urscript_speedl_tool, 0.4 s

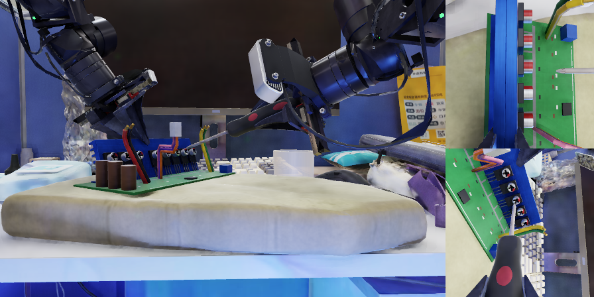R 55 -23 465, -73 38 57, -11 -88 46, 26. L -134 13 520, 53 80 29, 79 -34 -50, 16. Camera 123, 0 5 100, 100 0 0

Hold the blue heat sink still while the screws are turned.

speedl(in_tool([-0.003, 0.004, 0.003, 0.18, 0.03, 3.07]), a=5) # right
rq_move(255) # right
speedl(in_tool([0.000, 0.000, 0.000, 0.00, -0.01, -0.01]), a=5) # left
rq_move(255) # left
